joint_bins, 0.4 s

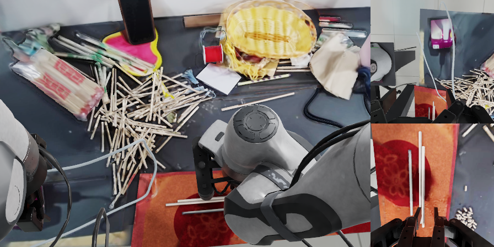R joints 67 -7 -44 -166 -18 160 -52, 304 -106 56, 1 -1 -100, 100 2 1, 27. L joints -2 -57 1 -165 0 107 -92, 256 254 273, 0 -1 -100, 100 0 0, 88. Camera 30 29 1027, 41 -3 -91, -8 -100 0

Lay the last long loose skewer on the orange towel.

145 156 102 153 176 127 65 78 128 128 128 128 128 128 128 255
